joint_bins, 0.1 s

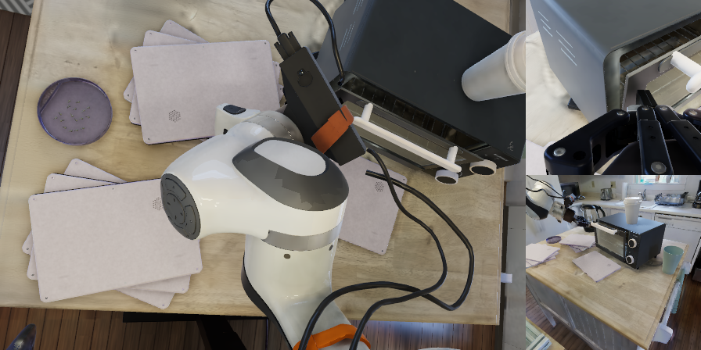R joints 8 15 1 -128 -88 127 -44, 608 -70 175, 45 -74 -50, -85 -53 1, 0. Camera 454 202 735, 7 -26 -96, -3 -97 26

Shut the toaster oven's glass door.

130 122 131 124 133 124 127 1
